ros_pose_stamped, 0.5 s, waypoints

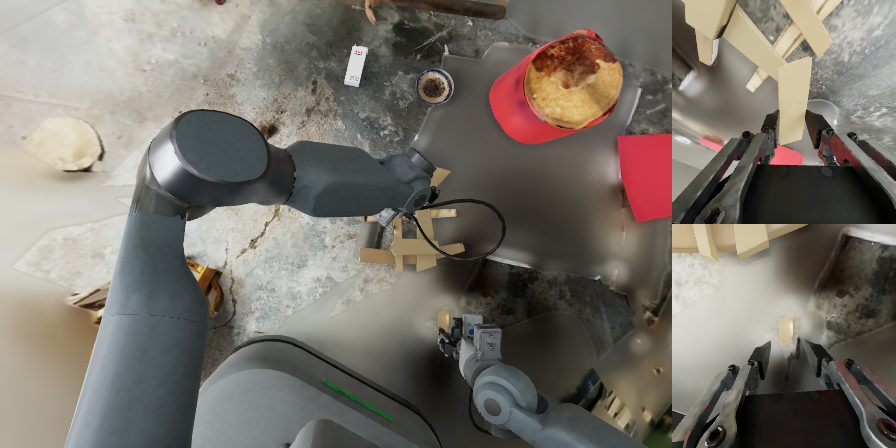R 243 -157 74, 12 7 -99, 47 -89 0, 48. L 518 59 92, 28 -27 -92, 27 94 -19, 32. Camera 295 184 1011, 5 2 -100, 47 -88 0
right_pose: {position: {x: 0.2426, y: -0.1567, z: 0.0744}, orientation: {x: -0.969, y: -0.239, z: -0.068, w: 0.017}}
right_gripper: {position: 0.0480}
left_pose: {position: {x: 0.5181, y: 0.0586, z: 0.0923}, orientation: {x: 0.118, y: 0.973, z: -0.118, w: 0.159}}
left_gripper: {position: 0.0324}

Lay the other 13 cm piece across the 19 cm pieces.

right_pose: {position: {x: 0.2428, y: -0.1566, z: 0.0745}, orientation: {x: -0.969, y: -0.239, z: -0.068, w: 0.017}}
right_gripper: {position: 0.0486}
left_pose: {position: {x: 0.4385, y: 0.0393, z: 0.0852}, orientation: {x: 0.465, y: 0.883, z: -0.045, w: 0.051}}
left_gripper: {position: 0.0000}
